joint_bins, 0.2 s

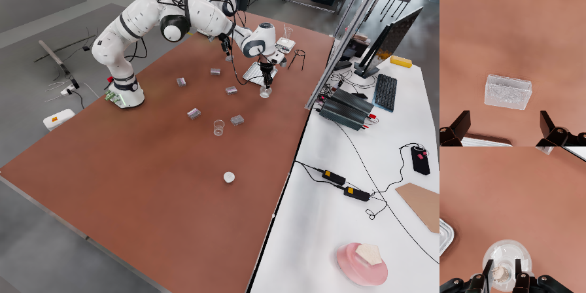R joints 25 53 13 -69 -15 136 4, 694 -75 111, 24 14 -96, 59 -81 3, 30. L joints -25 7 -28 -154 81 150 37, 293 234 54, 49 10 -87, -26 97 -4, 90. Camera 860 -1152 860, -22 55 -81, 89 46 7

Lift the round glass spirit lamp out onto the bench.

128 127 128 127 128 130 127 0 125 128 125 126 135 129 128 255
